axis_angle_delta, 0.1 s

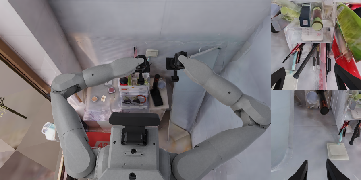R 591 -201 463, 41 7 -91, -6 100 5, 28. L 609 -11 373, 34 1 -94, -9 100 -2, 74. Camera -30 -15 1413, 42 3 -91, 5 -100 -1

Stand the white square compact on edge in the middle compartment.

right position: 0.0 0.0 0.0; gripper: 2.9
left position: 0.1 0.2 0.1; rotation: 0.41 0.34 0.84 0.5; gripper: 7.6
